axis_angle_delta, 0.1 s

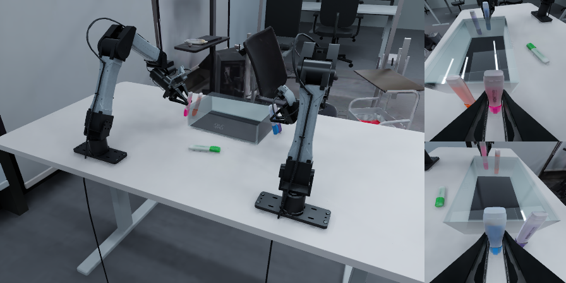R 390 -174 90, 10 84 -53, 99 -9 4, 24. L 379 201 95, -2 -84 -54, -100 6 -5, 24. Camera -723 -464 616, 78 39 -49, 44 -90 -1

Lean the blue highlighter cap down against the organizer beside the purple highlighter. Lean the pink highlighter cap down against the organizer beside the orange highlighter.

right position: 0.1 0.6 -2.1; rotation: -0.10 0.87 0.49 2.9; gripper: 1.1
left position: 0.2 -0.7 -1.9; rotation: 0.26 0.95 -0.15 2.8; gripper: 1.1
